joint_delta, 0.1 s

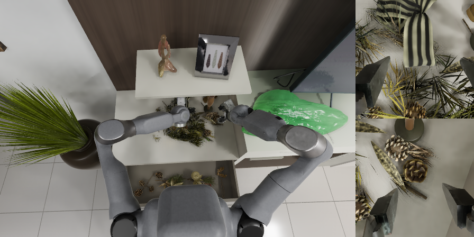R joints -111 -53 49 97 121 -26 4, 568 -263 114, 37 9 -93, 49 -87 11, 56. L joints 140 76 -94 -85 -151 7 -51, 626 -33 127, 53 -13 -84, -6 -99 11, 81. Camera 64 25 1258, 40 -1 -91, -3 -100 -1

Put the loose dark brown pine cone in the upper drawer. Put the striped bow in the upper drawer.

R500500500500500500500501 L502501500502499501501501
